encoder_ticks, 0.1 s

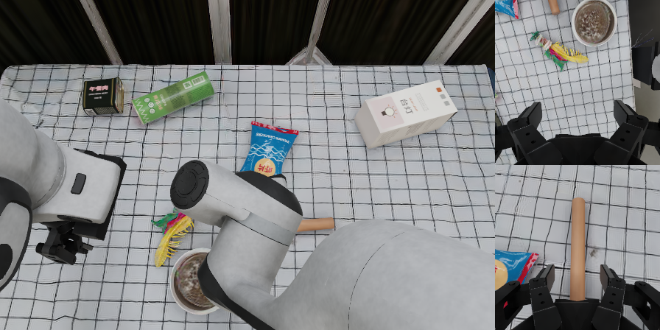R joints 3 16 33 -134 -42 128 100, 412 -31 91, 10 -41 -91, -97 -24 0, 56. L joints -1 -41 0 -153 0 112 46, 333 247 315, 0 0 -100, -100 3 0, 85. Camera 241 11 849, 36 4 -93, 13 -99 1
2088,2236,2422,529,1568,3507,3184,56,2038,1584,2050,311,2048,3325,2572,85

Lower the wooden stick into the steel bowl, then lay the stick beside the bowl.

2089,2239,2421,529,1566,3510,3186,56,2038,1584,2050,311,2048,3325,2572,85
